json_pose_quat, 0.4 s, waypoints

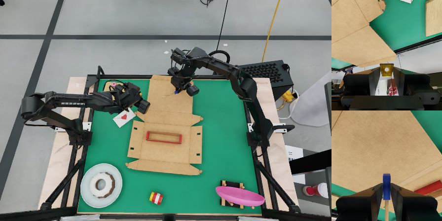R 227 -45 112, -27 32 -91, -77 -64 1, 11. L 177 157 148, 64 -35 -68, 53 85 6, 24. Camera -284 9 1012, 40 1 -91, 1 -100 -1
{"right": {"position": [0.227, -0.045, 0.112], "rotation": [0.089, -0.883, 0.417, 0.197], "gripper": 0.011}, "left": {"position": [0.177, 0.157, 0.148], "rotation": [0.391, 0.265, 0.877, -0.082], "gripper": 0.024}}

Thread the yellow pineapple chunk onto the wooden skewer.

{"right": {"rotation": [0.091, -0.885, 0.415, 0.193], "gripper": 0.000}, "left": {"position": [0.167, 0.142, 0.158], "rotation": [0.369, 0.296, 0.876, -0.093], "gripper": 0.018}}
